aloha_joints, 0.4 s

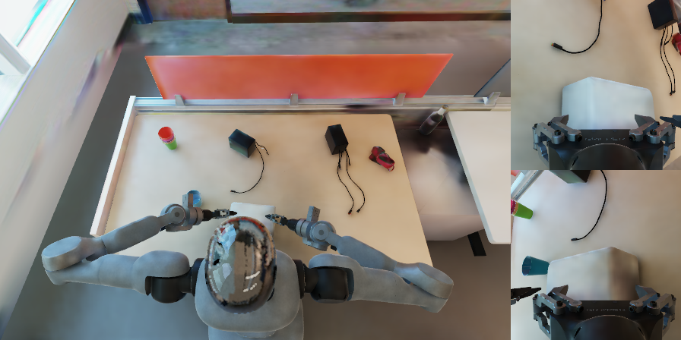R joints -72 18 -8 137 116 -11 32, 293 -90 142, 40 57 -72, -8 -76 -65, 102. L joints 38 -6 37 -128 -123 21 -14, 314 114 140, 27 -64 -72, -8 -76 64, 102. Camera -87 -39 1366, 46 3 -89, 1 -100 -2
[0.667, -0.104, 0.647, -2.230, -2.139, 0.362, -0.250, 1.00, -1.260, 0.314, -0.135, 2.391, 2.030, -0.190, 0.555, 1.00]

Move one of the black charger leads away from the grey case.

[0.643, -0.130, 0.633, -2.199, -2.161, 0.398, -0.263, 0.61, -1.261, 0.312, -0.134, 2.392, 2.032, -0.190, 0.555, 1.00]
